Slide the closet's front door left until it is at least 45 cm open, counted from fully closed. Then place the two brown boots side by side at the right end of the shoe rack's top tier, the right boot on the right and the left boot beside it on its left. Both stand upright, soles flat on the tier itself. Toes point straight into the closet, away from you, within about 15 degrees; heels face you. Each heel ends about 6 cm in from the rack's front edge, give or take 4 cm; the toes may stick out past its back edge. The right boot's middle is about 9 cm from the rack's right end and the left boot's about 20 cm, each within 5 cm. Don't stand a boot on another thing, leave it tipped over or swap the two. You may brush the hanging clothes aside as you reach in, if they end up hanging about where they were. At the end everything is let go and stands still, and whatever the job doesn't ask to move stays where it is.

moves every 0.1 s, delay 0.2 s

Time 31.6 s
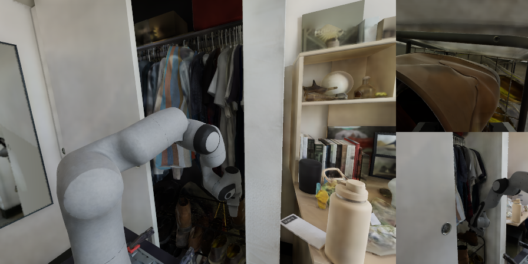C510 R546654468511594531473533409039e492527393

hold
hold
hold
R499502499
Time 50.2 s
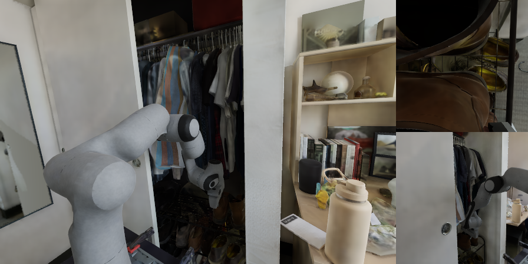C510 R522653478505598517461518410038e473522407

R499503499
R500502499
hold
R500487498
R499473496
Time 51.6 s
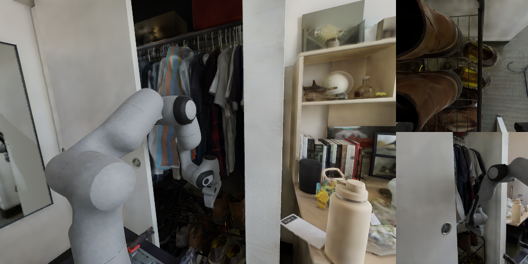C510 R515642463507598517460519410079e472504401

R482487461506501498500
R484489465505501498500
R487491471504501498500
R491492481504500498500
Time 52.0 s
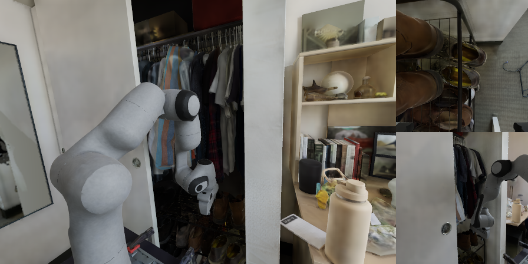C510 R509641450508598520460522411078e476499396

R493492486504500498500
R495492490504500498500
R496493491504500498500
R497494493503500498500
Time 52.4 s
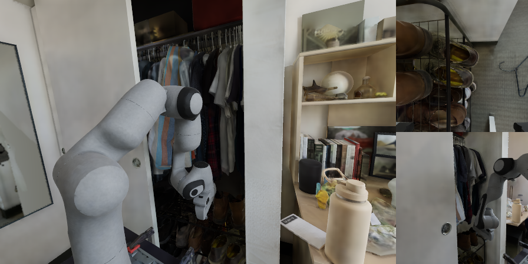C510 R506640442509597521459523412078e478496392

R498494494503500498500
R499494495503500498500
R499494495504500498500
R499494495504500498500
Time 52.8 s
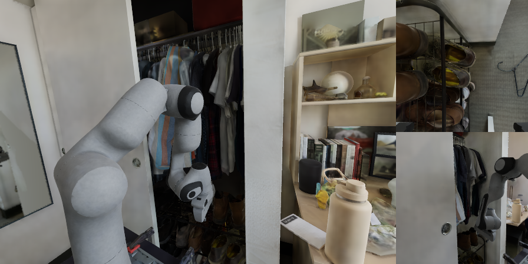C510 R504640438510597522459524412078e479496391

R501495498503499498500
R502495501503499499500
R503494504503499499500
R503494505503499499500
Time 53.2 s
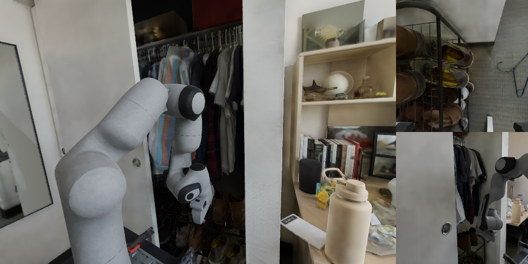C510 R503640436510597522459525412078e480495390

R503495505503499498500
R503495505503499499500
R502496504
R502498502
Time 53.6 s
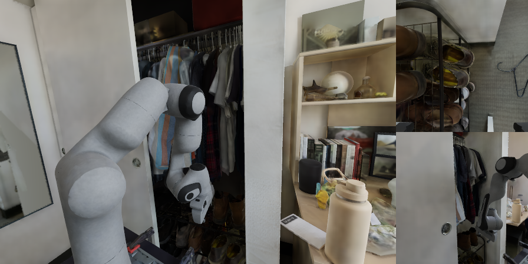C510 R503639437511597523459526412078e481495389

hold
hold
hold
hold
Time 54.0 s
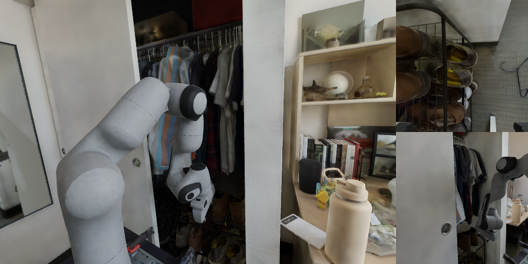C510 R504638437511596525460527413078e482495388

hold
hold
hold
hold
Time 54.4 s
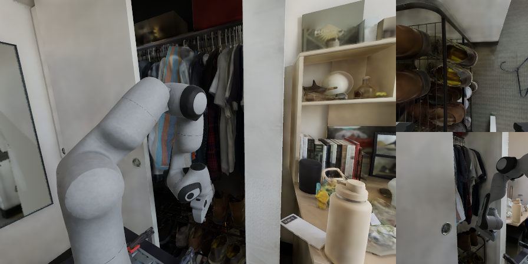C510 R503638437511596525460527413078e482495388

hold
hold
hold
hold
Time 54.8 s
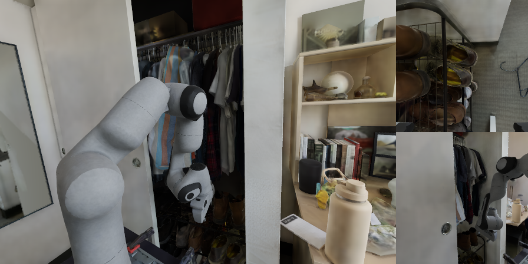C510 R503638437511596525460527413078e482495388

hold
hold
hold
hold
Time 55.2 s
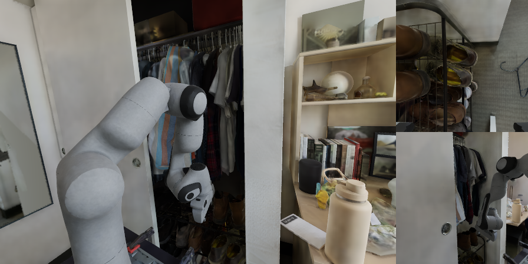C510 R503638437511596525460527413078e482495388

hold
hold
hold
hold
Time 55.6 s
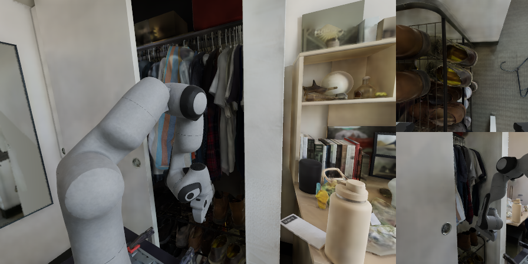C510 R503638437511596525460527413078e482495388

done
